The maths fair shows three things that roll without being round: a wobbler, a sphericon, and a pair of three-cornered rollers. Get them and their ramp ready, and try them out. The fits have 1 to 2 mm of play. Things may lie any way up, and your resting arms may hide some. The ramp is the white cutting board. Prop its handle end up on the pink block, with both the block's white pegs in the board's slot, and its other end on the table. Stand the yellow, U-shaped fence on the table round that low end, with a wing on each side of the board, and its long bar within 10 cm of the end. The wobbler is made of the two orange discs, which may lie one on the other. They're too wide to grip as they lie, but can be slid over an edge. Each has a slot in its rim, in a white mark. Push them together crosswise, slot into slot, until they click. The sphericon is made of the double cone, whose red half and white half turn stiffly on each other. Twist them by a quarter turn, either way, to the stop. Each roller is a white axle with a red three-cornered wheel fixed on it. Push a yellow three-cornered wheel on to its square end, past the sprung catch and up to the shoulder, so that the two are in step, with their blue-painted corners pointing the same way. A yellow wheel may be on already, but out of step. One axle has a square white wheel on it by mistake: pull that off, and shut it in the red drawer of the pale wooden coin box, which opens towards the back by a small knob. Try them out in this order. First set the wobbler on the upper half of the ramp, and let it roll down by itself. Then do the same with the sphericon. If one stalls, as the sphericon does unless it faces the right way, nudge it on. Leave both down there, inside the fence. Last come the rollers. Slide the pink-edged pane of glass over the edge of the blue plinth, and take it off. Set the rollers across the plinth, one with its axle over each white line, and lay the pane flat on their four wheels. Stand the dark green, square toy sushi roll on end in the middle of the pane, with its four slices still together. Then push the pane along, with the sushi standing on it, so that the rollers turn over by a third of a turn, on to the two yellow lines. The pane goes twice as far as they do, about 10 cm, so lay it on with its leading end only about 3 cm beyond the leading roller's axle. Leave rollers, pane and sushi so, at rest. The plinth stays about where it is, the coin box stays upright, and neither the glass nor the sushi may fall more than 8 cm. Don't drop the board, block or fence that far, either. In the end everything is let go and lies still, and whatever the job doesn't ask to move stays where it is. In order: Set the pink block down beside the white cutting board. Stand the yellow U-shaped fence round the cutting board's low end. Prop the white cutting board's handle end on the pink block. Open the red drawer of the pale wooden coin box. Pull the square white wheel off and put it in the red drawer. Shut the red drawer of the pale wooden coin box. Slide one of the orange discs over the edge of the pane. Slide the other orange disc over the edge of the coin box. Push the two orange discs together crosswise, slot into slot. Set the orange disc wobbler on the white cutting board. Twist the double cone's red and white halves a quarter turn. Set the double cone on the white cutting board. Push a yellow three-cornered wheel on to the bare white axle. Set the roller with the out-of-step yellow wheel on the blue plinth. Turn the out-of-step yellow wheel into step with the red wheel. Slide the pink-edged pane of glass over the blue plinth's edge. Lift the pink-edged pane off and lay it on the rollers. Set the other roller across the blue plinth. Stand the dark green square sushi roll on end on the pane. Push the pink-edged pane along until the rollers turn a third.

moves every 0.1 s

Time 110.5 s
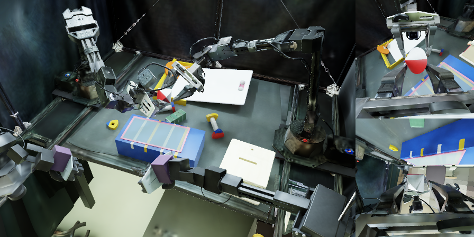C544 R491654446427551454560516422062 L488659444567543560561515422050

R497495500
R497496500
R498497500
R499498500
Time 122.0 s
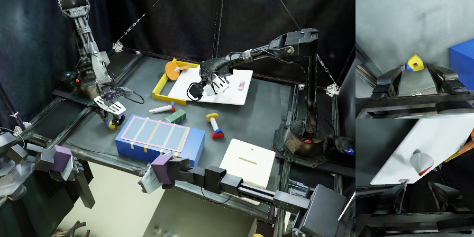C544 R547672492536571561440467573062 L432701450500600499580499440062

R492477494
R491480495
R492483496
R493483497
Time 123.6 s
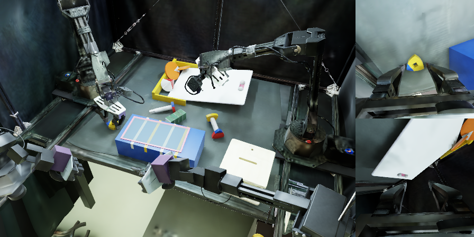C544 R545663490534571562439466572062 L432701450500600499580499440062

hold
hold
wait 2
L499501500499500500460
L499501500499500500460
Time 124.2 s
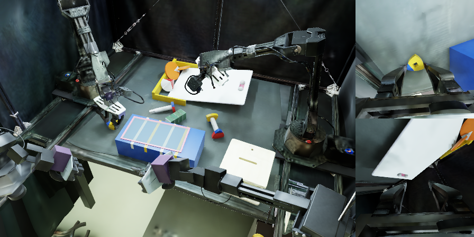C544 R544663490534571562439466572062 L431701450500600499580499440049

L500500499500500500460
L501501500500500500460
L501501500500500500460
L500501500500500500460
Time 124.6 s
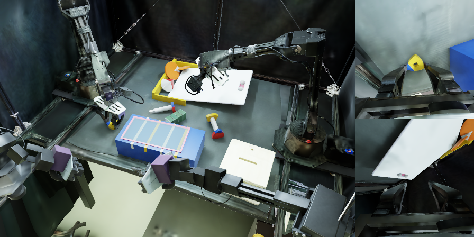C544 R544663490534571562439466572062 L431701450500600499580499441048

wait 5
R493499498499501503500 L500496500
R487500496498502504500 L500492500
R472501492495503509500 L497484497500502500490
R461505488492504512500 L494477494499504499490
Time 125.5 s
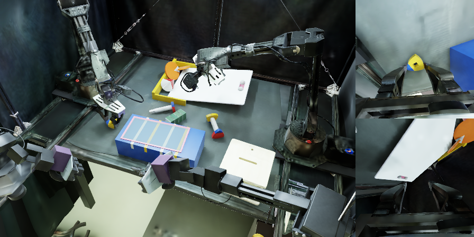C544 R538662488529576558444464575062 L431699451499600500580500440048

R450511485490506515500 L484476486498510499490
R445516483489507516500 L474479480499515499490
R444520482489507517478 L468486476499519499490
R444522482488507517478 L465490475498520499490
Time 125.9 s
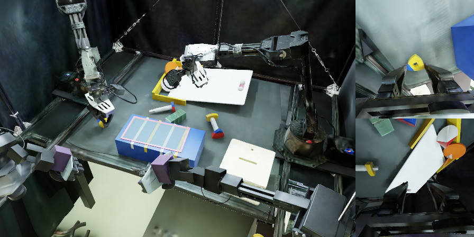C544 R520666483517587546457464583048 L422694446499600500569500428048

R444525483488507517488 L472494479498516499490
R445527484489507517500 L479495483499512500490
R446530484489507517500 L489496489499507500490
R447532483489507517500 L495496492499503500490
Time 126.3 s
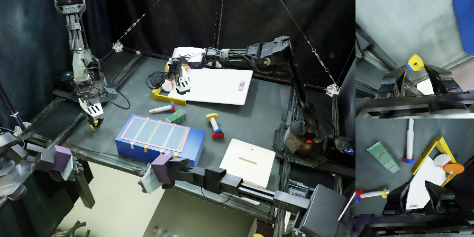C544 R502675477502594534471468590041 L415694442500600500561500421048

R451532484490506515500 L497496494
R455532486491506514500 L498496494
R466524489493504511500 L498496494
R476519492495503508500 L498496494
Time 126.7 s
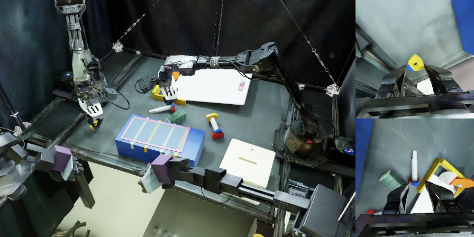C544 R489684473490596525480474594041 L415694441500600499560500420048

R487510496497502504500 L498497496
R492505498499502502500 L499498498
R496502498 L500498499
R498502499
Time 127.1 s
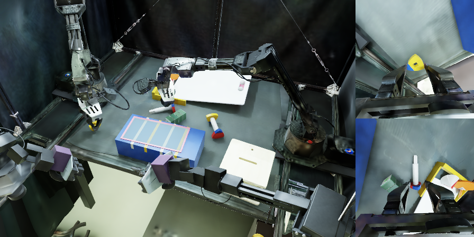C544 R486685472488596524481474595041 L415693441500600499560500420048

R497502498
R498502499
R498501499
hold
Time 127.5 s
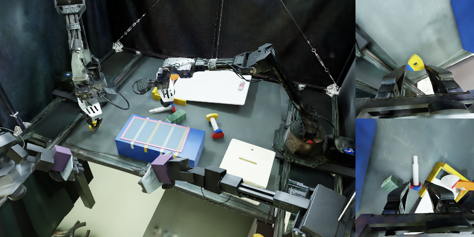C544 R486686472488596524482474595041 L415693441500600499560499420048

hold
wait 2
R500503501499500501493
R499506501499499502493
R500513503
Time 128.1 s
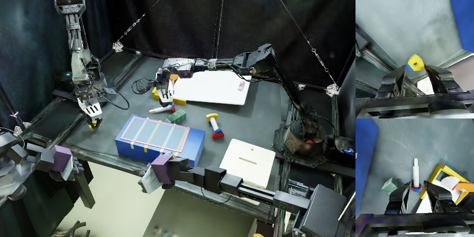C544 R484686472485596523483474595035 L415693441500600499560499420048

R503521503500500501500
R505518504
R505517505
R504517505
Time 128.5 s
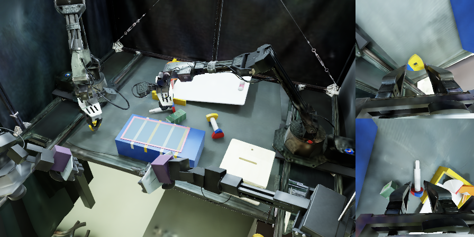C544 R484691472483596523482474595035 L415693441500600499560499420048

R505517506
R505513506
R505511507
R506512506
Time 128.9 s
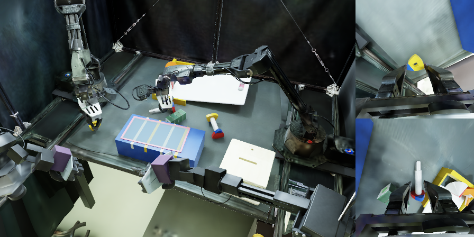C544 R483694472483596523482474595035 L415693441500600499560499420048

R504512506
R504509506
R505508506
R504506506
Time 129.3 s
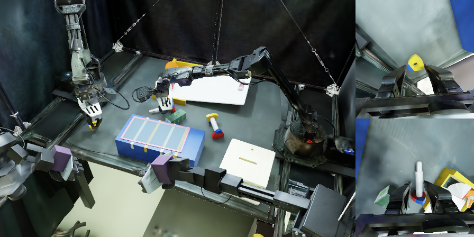C544 R483697472484596523482474595035 L415693441500600499560499420048

R505506506
R505504505
R504502505
R505502505
R505502505
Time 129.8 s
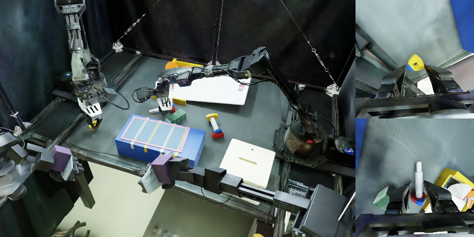C544 R483698473484596523482474595035 L415693441500600499560499420048

R505502504
R504502503
R502502500
R502501499
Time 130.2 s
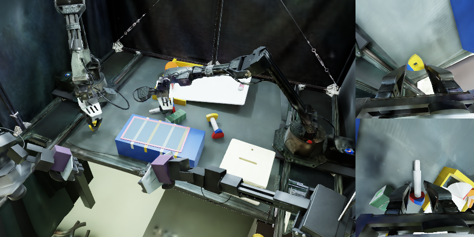C544 R484698474484596523483474595035 L415693441500600499560499420048

hold
hold
hold
hold
R500500500500500500466
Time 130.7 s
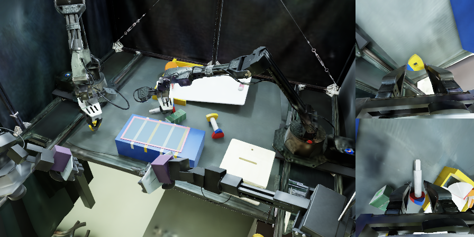C544 R484698474485596523483475595028 L415693441500600499560499420048

R500500500500500500466
R499499500500500500480
R499499500500500500482
R499499500500500500482
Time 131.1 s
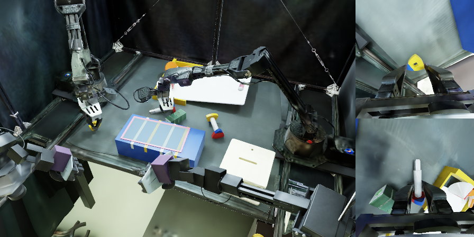C544 R485698474485596523483475595020 L415693441500600499560499420048

R498499500500499501482
hold
hold
hold
hold
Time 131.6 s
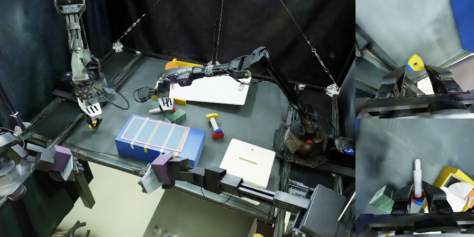C544 R484698474485596523482475595020 L415693441500600499560499420048

hold
R500493500 L505495500502504498490
R500488499 L510490501504508496490
R500476497497499501490 L524479501508516492490
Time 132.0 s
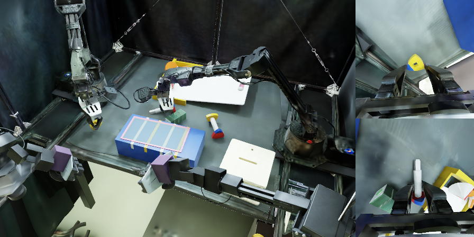C544 R485698473486597522481476595020 L417690441503600502554500416048

R499464496494499503490 L534471502512522489490
R498458492486497508490 L543463503515526486490
R498457488479494511490 L547460504517527485490
R500462484473493514490 L550459504518527485490
